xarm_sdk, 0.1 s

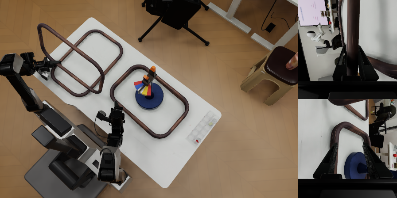R 289 -74 147, 51 71 -49, 69 0 73, 51. L 296 420 68, 80 -53 -28, -25 12 -96, 19. Camera 120 -469 1435, 24 19 -95, 62 -78 0
right.set_servo_cartesian([288.6, -74.0, 147.2, 123.9, -29.1, 126.1])
right.set_gripper_position(462)
left.set_servo_cartesian([296.4, 419.7, 68.4, -106.2, -2.1, -122.7])
left.set_gripper_position(168)

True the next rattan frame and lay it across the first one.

right.set_servo_cartesian([296.3, -106.9, 130.9, 134.1, -34.4, 120.2])
right.set_gripper_position(467)
left.set_servo_cartesian([293.4, 417.2, 67.7, -105.4, -4.7, -122.9])
left.set_gripper_position(0)
